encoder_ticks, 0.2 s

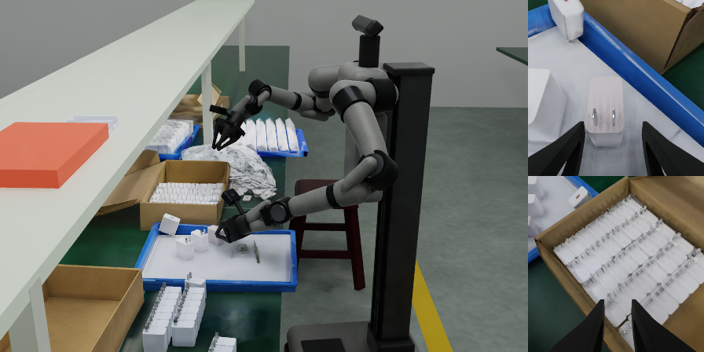R joints 10 57 17 -147 50 62 -18, 441 -179 219, 57 48 -67, 64 -76 1, 21. L joints -1 63 -32 -114 33 4 -15, 434 142 54, 58 -64 -50, -74 -67 1, 45. Camera 483 1800 835, -9 -93 -34, -99 10 0
2158,2701,2246,371,2617,2757,1842,21,2038,2763,1681,751,2424,2095,1877,45

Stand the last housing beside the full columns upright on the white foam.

2158,2701,2246,371,2617,2757,1842,23,2010,2854,1685,658,2494,2110,1911,46
